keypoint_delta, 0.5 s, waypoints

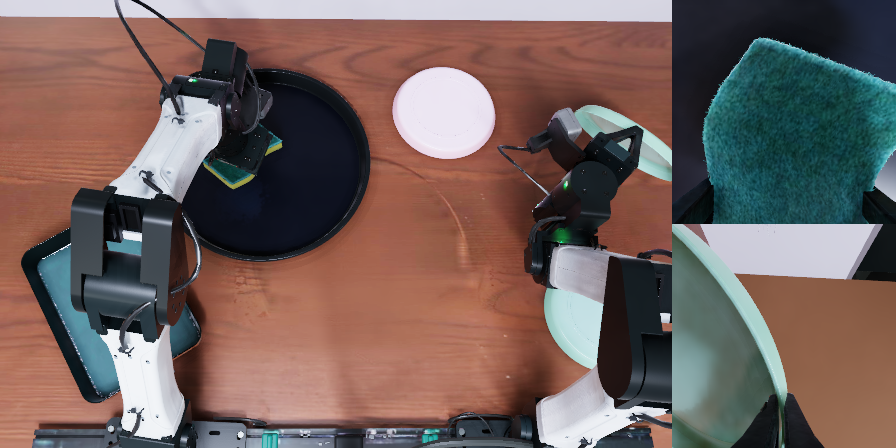R 440 710 394, 71 0 71, -4 -100 5, 4. L -135 836 422, 7 97 21, 93 2 -37, 56. Camera 893, 2 94 34, 100 -2 0

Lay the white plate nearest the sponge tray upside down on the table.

R494496500496490505497499502 L489514501465501506536503478
